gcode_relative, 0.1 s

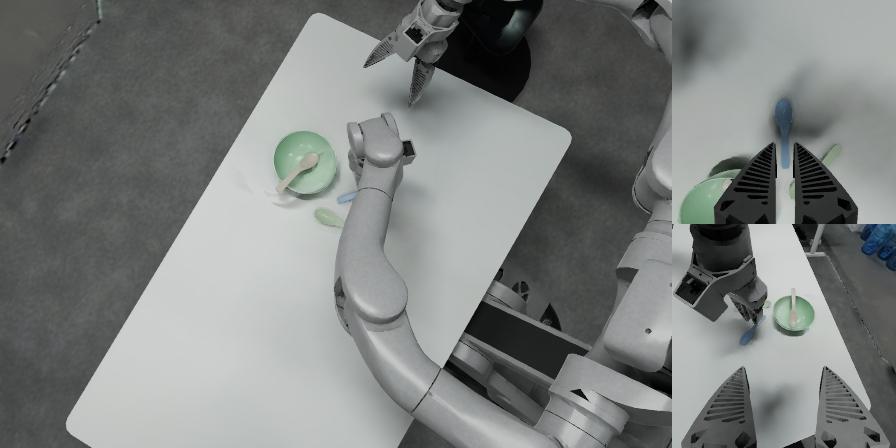R 528 -293 223, 17 40 -90, 98 -16 11, 118. L 466 -110 70, 0 0 -100, -76 65 0, 28. Camera 328 227 1366, 11 -17 -98, -84 -54 0

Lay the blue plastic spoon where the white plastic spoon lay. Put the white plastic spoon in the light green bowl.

T1 G91 G1 X0.0 Y0.0 Z0.0 A0.0 B0.0 C0.0 S120.0
T2 G91 G1 X1.6 Y0.4 Z13.7 A0.0 B0.0 C0.0 S69.5
